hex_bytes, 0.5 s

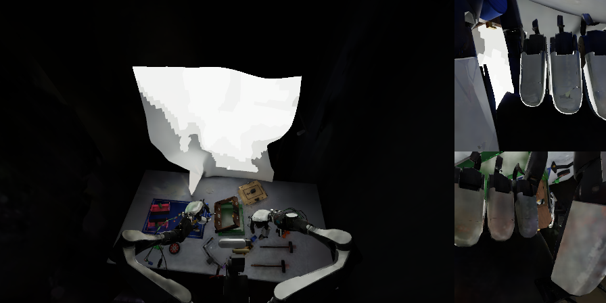R 167 1143 362, -56 49 -67, 63 -27 -73, 35, tips 44 102 70, 47 42 76, 26 76 6, 41 75 -7, 54 72 -21. L -98 1136 467, 94 32 6, -6 -1 100, 22, tips 46 -94 67, 45 -46 69, 25 -71 7, 30 -78 -18, 50 -69 -22. Camera 1209, 0 77 64, 100 -1 0

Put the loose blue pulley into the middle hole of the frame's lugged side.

8227E08477FA7C982D958800800800800800800800800800800800800800800800800800800800800800FFF800800800800800800800800800800800800800800800
